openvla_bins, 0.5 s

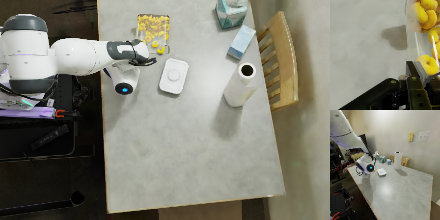R -134 -301 1458, 7 -65 76, 100 6 -4, 3. Camera 1379, 0 -25 -97

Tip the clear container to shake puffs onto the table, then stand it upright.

128 128 128 127 128 128 1
